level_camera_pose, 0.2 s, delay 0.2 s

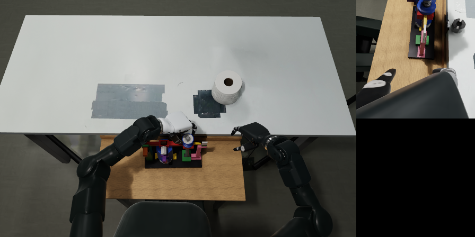R 218 971 377, -64 77 -5, -8 0 100, 55, tips -16 75 196, -9 142 189, -19 101 133, -40 110 125, -61 122 120. L 37 975 393, 41 77 -49, 82 -8 57, 45, tips 62 85 161, 54 163 157, 50 112 118, 72 114 107, 94 120 97. Camera 1145, 0 90 44, 100 0 0
R555743344436577495492500600055t500500500i500500500m500500500r500500500l500500500 L509744348541577451582492557045t500500500i500500500m500500500r500500500l500500500

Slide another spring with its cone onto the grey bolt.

R555743344436577495492500600059t500501500 L510744349537577448582500558025
